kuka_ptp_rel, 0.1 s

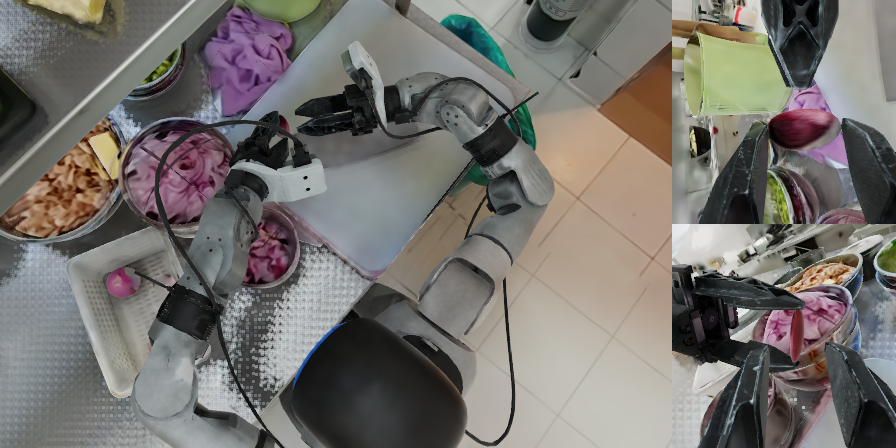R joints -2 -69 -28 -3 92 43 42, 298 -216 184, 67 74 -5, 63 -60 -50, 29. L joints -111 24 -83 10 -29 13 -22, 317 -184 180, 32 -84 -44, -40 30 -87, 37. Camera 75 -4 870, 14 -18 -97, -79 -62 0

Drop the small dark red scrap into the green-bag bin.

R: PTP_REL {A1 -3.22, A2 0.36, A3 2.73, A4 -0.09, A5 0.24, A6 -0.27, A7 -2.11}
R: GRIP(27.8)
L: GRIP(0.0)
